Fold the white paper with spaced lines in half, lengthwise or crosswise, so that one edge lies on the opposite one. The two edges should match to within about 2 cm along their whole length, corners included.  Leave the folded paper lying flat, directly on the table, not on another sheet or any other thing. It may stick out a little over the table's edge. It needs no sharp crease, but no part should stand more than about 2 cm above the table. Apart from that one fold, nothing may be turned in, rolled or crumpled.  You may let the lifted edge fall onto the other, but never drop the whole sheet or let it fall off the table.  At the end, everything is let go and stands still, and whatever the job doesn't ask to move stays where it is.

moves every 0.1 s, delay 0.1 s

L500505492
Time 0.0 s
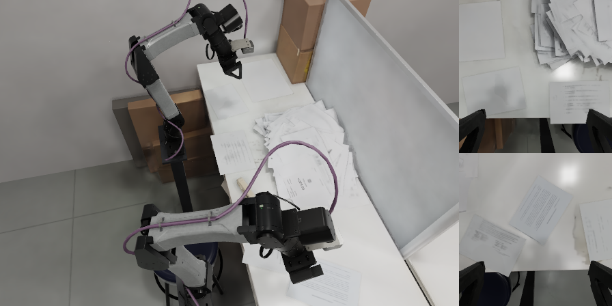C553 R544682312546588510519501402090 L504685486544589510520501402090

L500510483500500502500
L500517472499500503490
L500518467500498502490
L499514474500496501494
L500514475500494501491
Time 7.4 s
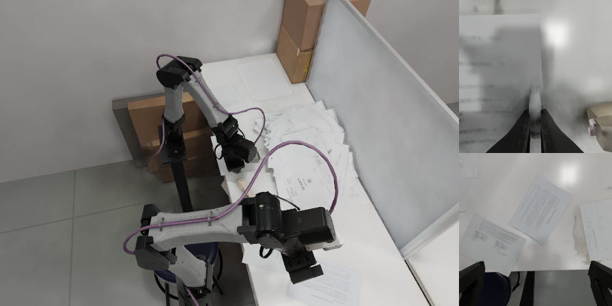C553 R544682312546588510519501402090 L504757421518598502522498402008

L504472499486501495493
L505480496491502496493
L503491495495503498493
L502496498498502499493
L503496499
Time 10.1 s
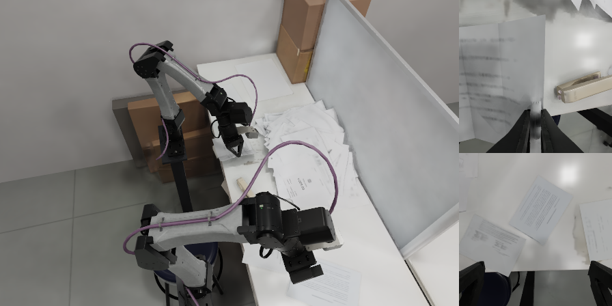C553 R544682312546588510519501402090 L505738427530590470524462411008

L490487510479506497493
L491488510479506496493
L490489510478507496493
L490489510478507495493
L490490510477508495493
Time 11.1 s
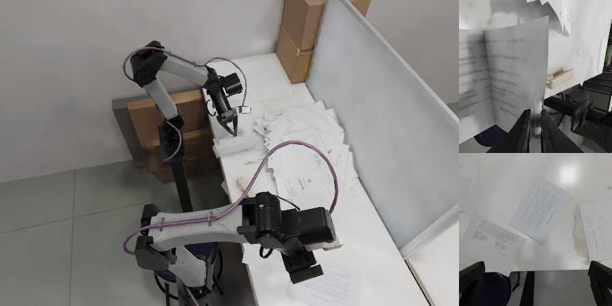C553 R544682312546588510519501402090 L502732446539563433519423439008

L488498512476507492493
L491497513479506491493
L493497515481505490493
L493500515484504491493
L493504515486503493493
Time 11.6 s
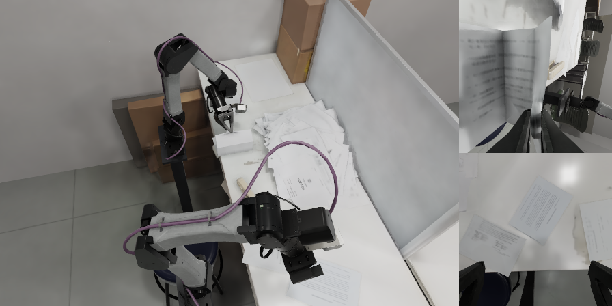C553 R544682312546588510519501402090 L498737455538545419514411457008

L493506512490502494493
L494507511492501496493
L495506507494501498493
L496507506494501500493
L496503501495501501517
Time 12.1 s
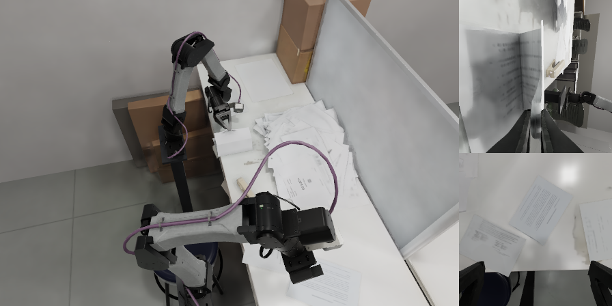C553 R544682312546588510519501402090 L497742462540537416506408462008

L496500498495501502517
L496497497495500503513
L496497496494500504500
L496497496494500504500
L496497496494500504500
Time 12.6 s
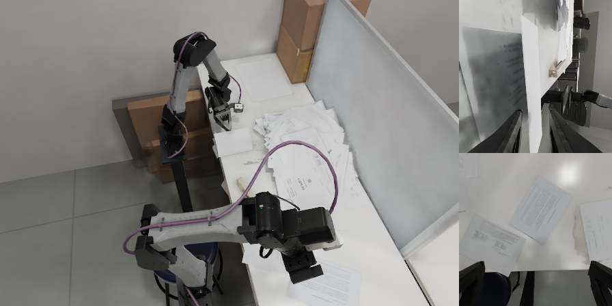C553 R544682312546588510519501402090 L497744463540537416504408461024

L493491505496500505500
L490486515499499504500
L488477521507499504511
L486470520513501505511
L487462515520502506532
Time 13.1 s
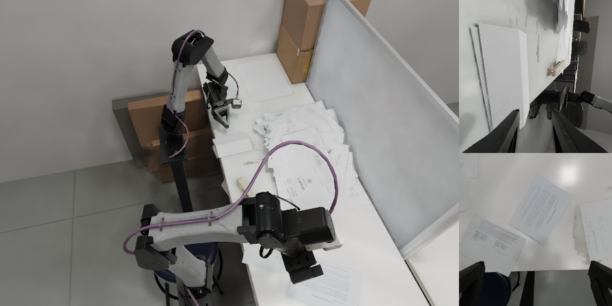C553 R544682312546588510519501402090 L495740468541539418508409460031

L489458513522502509526
L489459508522500511539
L490461505521499513526
L491465501518498512518
L494468499516498511505
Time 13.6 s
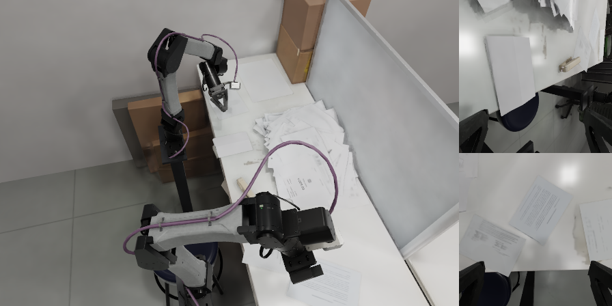C553 R544682312546588510519501402090 L492724474538565434509426433086

L495481499510497509500
L496491499505497507500
L497498500502497505500
L499499500501498503500
L501498500
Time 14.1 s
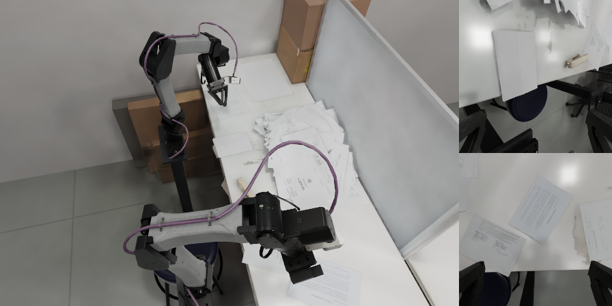C553 R544682312546588510519501402090 L491718474533574442515435426089

L502498500
L502498500
L502497500
L502497501
L502498501
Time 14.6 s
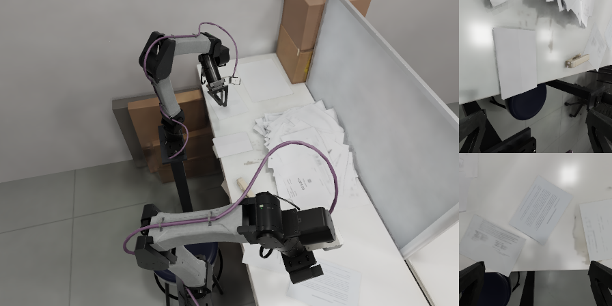C553 R544682312546588510519501402090 L490718473533575442518435426089

hold
hold
hold
hold
hold
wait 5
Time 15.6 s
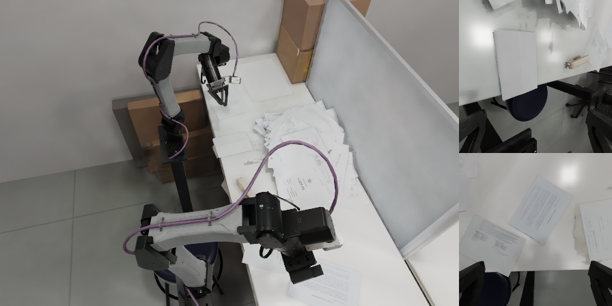C553 R544682312546588510519501402090 L491717474533575443517436425089

hold
hold
hold
hold
hold
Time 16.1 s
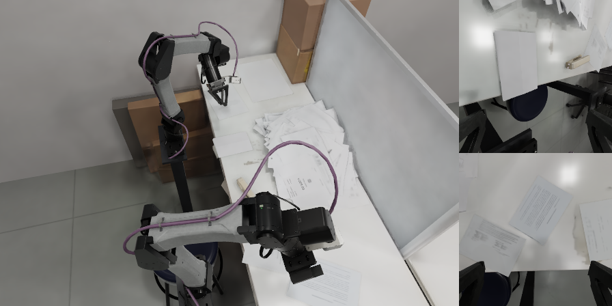C553 R544682312546588510519501402090 L491718474533575443517436425089

done
